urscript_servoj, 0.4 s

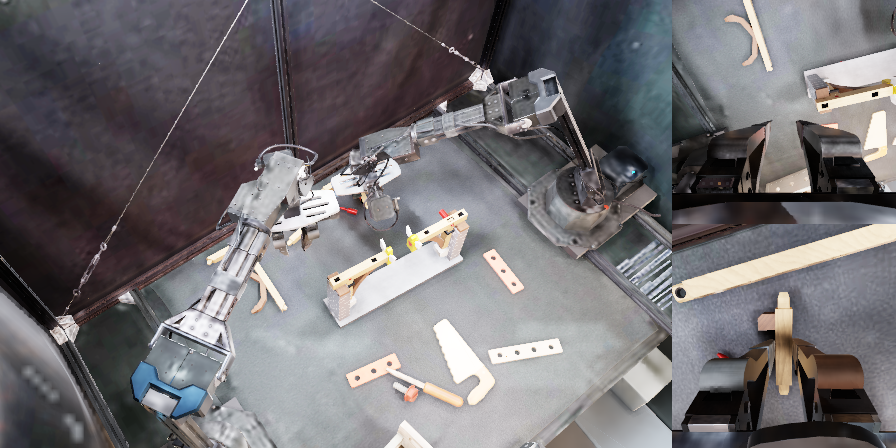R joints -37 31 -4 -10 60 -106, 321 -108 26, 15 -7 -99, -28 -96 3, 12. L joints 30 0 -7 0 98 -40, 173 166 278, -1 1 -100, -35 -94 -1, 23. Camera -285 417 1215, 41 -31 -86, -59 -80 0
servoj([-0.6441, 0.5440, -0.0711, -0.1774, 1.0554, -1.8523]) # right
rq_move(207) # right
servoj([0.5267, -0.0028, -0.1267, -0.0062, 1.7059, -0.6973]) # left
rq_move(161) # left

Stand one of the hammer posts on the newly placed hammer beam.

servoj([-0.7554, 0.4400, -0.0776, 0.0777, 1.2839, -1.7918]) # right
rq_move(255) # right
rq_move(158) # left
